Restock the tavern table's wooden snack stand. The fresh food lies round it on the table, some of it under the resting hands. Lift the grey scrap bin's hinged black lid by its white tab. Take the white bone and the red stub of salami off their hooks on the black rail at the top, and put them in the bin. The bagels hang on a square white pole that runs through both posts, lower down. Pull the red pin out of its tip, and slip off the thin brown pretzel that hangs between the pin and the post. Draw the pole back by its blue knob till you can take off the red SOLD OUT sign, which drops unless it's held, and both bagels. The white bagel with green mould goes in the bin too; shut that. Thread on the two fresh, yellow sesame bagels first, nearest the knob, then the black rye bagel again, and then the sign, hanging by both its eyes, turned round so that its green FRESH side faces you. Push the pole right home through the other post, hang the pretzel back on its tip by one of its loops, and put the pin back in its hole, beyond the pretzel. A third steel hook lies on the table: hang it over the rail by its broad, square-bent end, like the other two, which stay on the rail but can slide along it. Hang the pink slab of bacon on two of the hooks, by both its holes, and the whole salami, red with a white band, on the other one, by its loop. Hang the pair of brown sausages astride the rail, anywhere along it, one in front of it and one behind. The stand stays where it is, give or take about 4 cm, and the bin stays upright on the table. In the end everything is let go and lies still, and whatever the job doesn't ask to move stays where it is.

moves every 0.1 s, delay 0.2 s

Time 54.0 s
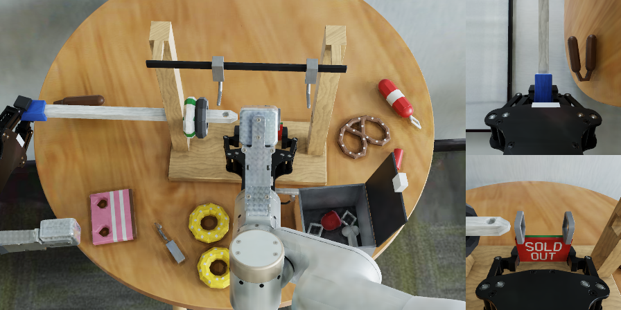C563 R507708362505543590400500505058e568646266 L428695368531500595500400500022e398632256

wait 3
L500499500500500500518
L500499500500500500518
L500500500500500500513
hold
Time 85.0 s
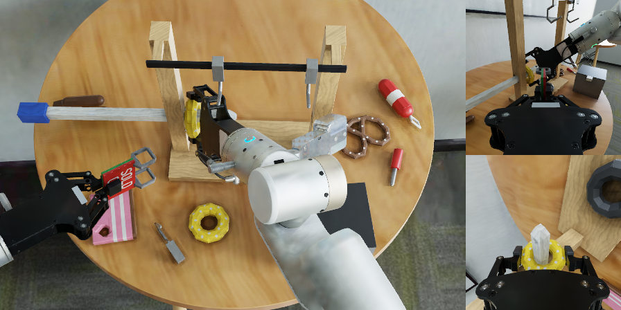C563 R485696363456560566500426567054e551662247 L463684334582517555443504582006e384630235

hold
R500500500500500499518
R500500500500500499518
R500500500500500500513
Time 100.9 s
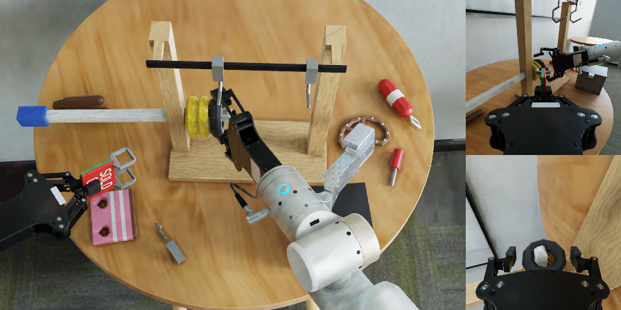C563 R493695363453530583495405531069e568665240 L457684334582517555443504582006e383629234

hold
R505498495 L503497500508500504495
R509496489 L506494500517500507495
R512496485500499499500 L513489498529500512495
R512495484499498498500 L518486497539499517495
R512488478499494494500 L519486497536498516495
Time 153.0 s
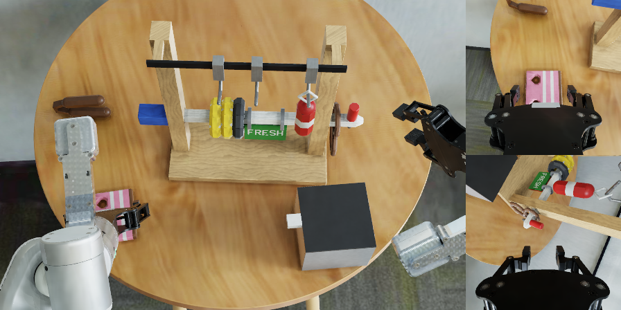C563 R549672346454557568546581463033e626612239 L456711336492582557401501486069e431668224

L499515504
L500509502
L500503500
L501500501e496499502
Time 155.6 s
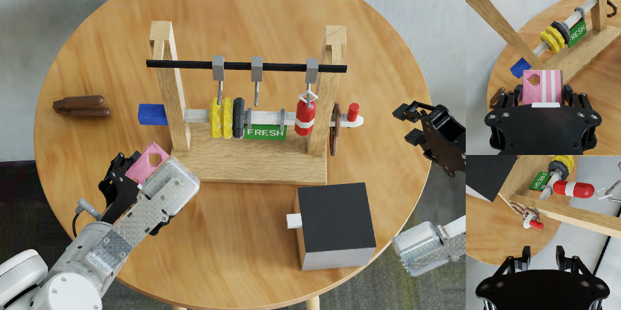C563 R549672346454557568546581463033e626612239 L477687339530550581439444556060e395644236

L534467503531524521490
L533468504533522520490
L532470504532518517490
L530472506531514515490
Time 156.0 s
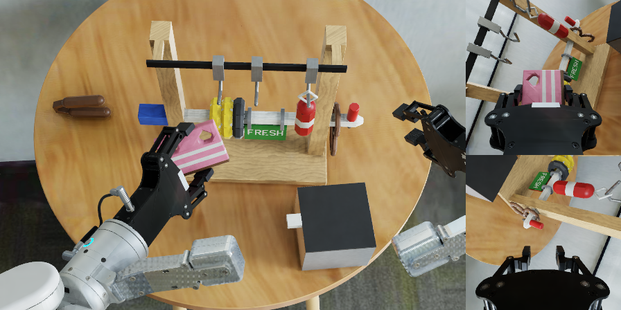C563 R549672346454557568546581463033e626612239 L491672340550521584481408535060e392637243

L522481504522510510490
L514488503515506507490
L506494502508502504490
L503498501
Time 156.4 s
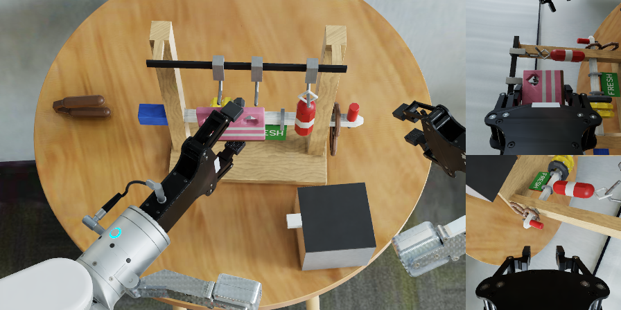C563 R549672346454557568546581463033e626612239 L500663342561501579500400502060e395636248

hold
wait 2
L501501505499500500490
L502503510498499501490
L501504514
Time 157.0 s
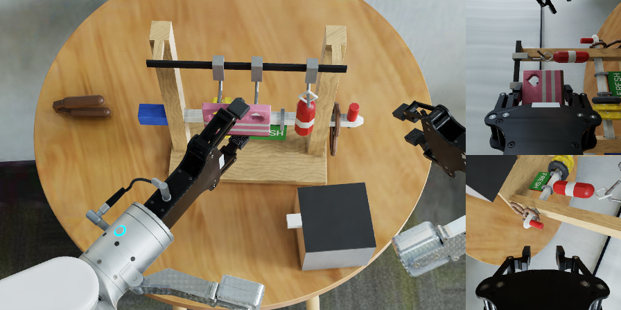C563 R549672346454557568546581463033e626612239 L501663342562501579500400501060e396636249

L500503515
L499505514
L500505514
L500506511
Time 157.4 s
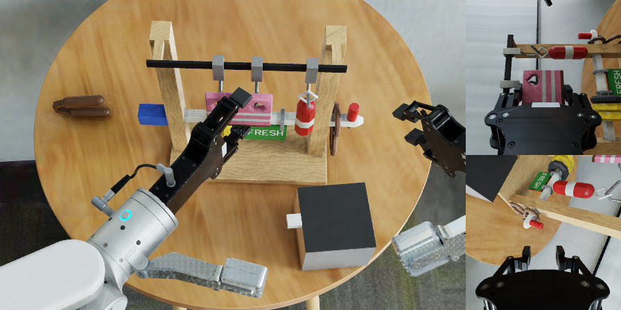C563 R549672346454557568546581463033e626612239 L502665348561503579501400502060e398637251

L500506508
L500503504
hold
hold
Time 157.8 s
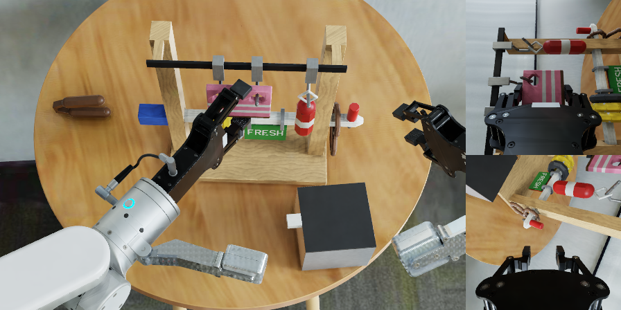C563 R549672346454557568546581463033e626612239 L502667351561502579501400502060e400638253

hold
L501500500500501500514
L500500500500500500510
L500500501500500500507
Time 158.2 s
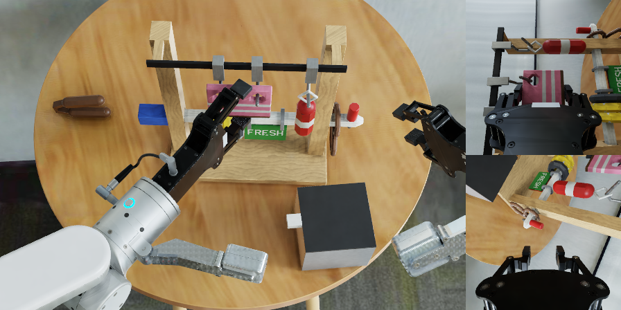C563 R549672346454557568546581463033e626612239 L502667351561502579501400502061e400638253

hold
hold
hold
hold
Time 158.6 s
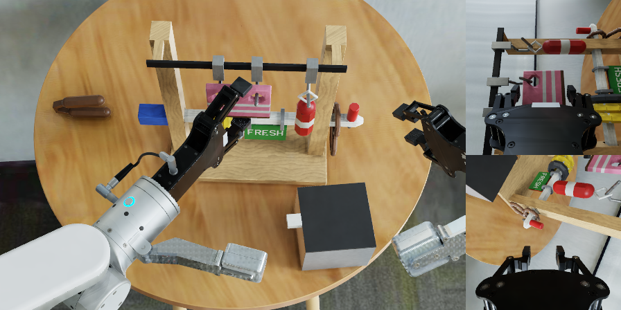C563 R549672346454557568546581463033e626612239 L502667351561502579501400502068e399638252

L494500492
L489500485
L483501483496498497500
L482501484492498495500
L475501488484496488500
L468501491476494482500
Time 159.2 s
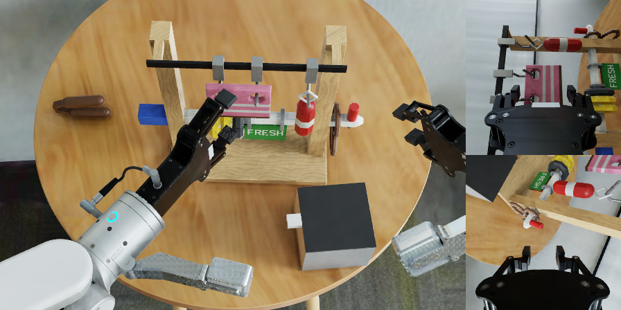C563 R549672346454557568546581463033e626612239 L496667346560505580497400508068e394636248

L468503496474492479500
L471505501473490476500
L474511506471486472500
L474514511470483469500
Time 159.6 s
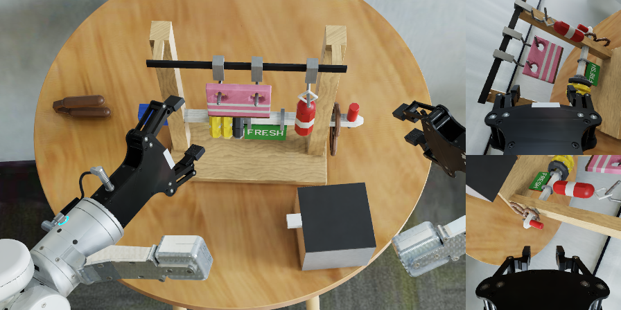C563 R549672346454557568546581463033e626612239 L483670345554520582465417543068e389634241

L477517513470481467500
L476519515471479468500
L477520516473477468500
L477520517474475467500
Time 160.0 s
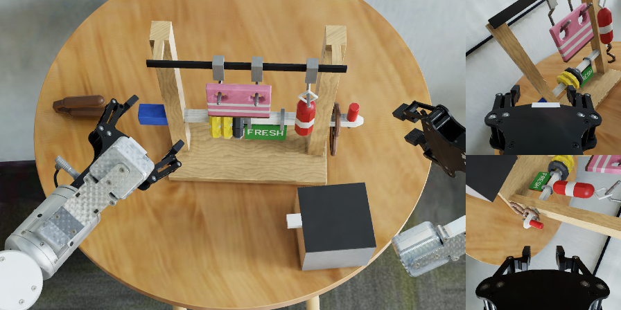C563 R549672346454557568546581463033e626612239 L473677350544535583422470554068e390638238

L479521517476474467500
L478521517477472468500
L479522517478471468500e532531498
L480521518480469468500e538530501
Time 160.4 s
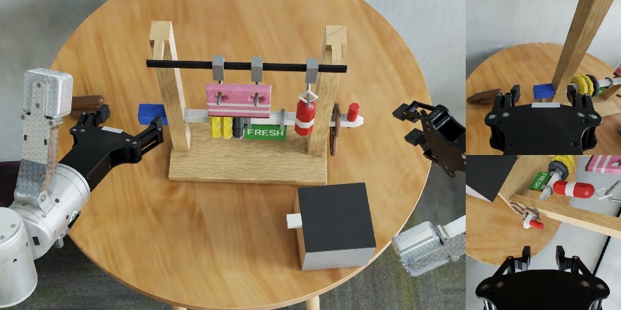C563 R549672346454557568546581463033e626612239 L464685357532548582406529519068e398647237

L480523518482467468500
L480522518483466468500
L480523517484465468500
L480521519486464469500
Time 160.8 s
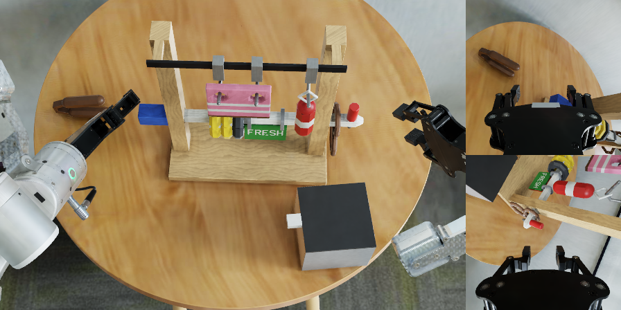C563 R549672346454557568546581463033e626612239 L456694365519560578434566465068e414657239

L482519518488465473500
L484518516490467475500
L489512512494476482500
L492509508496484489500
